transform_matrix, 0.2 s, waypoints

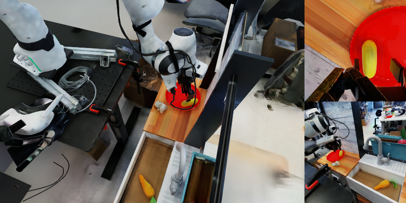R 594 146 182, 19 -4 -98, -60 79 -15, 54. Camera 625 -376 914, -20 50 -84, 93 37 0
matrix: -0.779 -0.596 0.193 0.594 -0.613 0.789 -0.037 0.146 -0.130 -0.147 -0.981 0.182; gripper: 0.054

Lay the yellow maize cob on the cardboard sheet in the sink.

matrix: -0.750 -0.630 0.202 0.603 -0.648 0.761 -0.035 0.156 -0.132 -0.157 -0.979 0.182
